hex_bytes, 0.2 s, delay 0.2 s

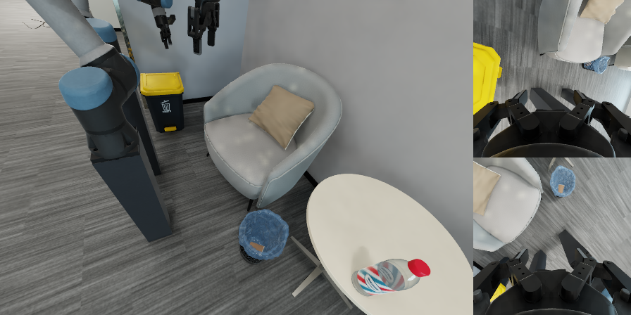R -72 190 596, -3 100 -1, -31 -2 -95, 85. L -394 445 1340, 28 86 -43, 49 -52 -71, 85. Camera 1242, 8 74 67, 99 -11 0

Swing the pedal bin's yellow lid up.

80080080080080080000366A56F82074B9476D0001
